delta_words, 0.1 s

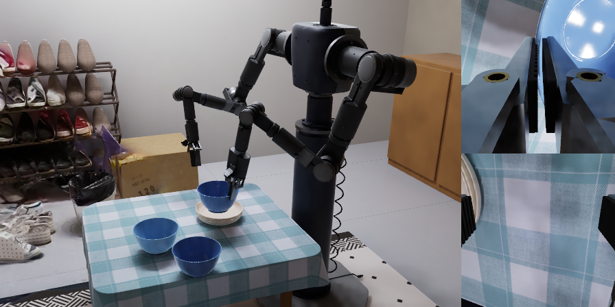R -153 802 2033, 12 93 -35, -32 37 87, 73. L 3 784 1687, -16 97 19, -63 -25 74, 3. Camera 944, 0 34 94, 100 0 0

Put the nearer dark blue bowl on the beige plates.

R right 0 open 2 L right 8 down 3 away 53 tipaway 1 close 3
